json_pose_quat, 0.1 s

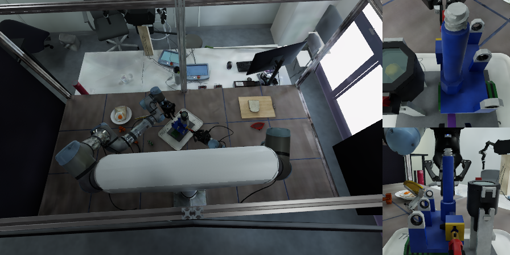R 466 -59 139, 66 71 -24, 74 -68 1, 8. L 602 105 166, -32 -36 -88, -74 67 -1, 25. Camera -192 -6 1651, 42 -3 -91, -7 -100 0
{"right": {"position": [0.466, -0.059, 0.139], "rotation": [0.245, -0.721, -0.320, -0.564], "gripper": 0.008}, "left": {"position": [0.602, 0.105, 0.166], "rotation": [0.225, 0.392, -0.886, 0.104], "gripper": 0.025}}

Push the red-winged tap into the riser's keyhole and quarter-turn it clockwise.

{"right": {"position": [0.469, -0.058, 0.137], "rotation": [0.244, -0.721, -0.320, -0.564], "gripper": 0.000}, "left": {"rotation": [0.225, 0.393, -0.886, 0.103], "gripper": 0.024}}
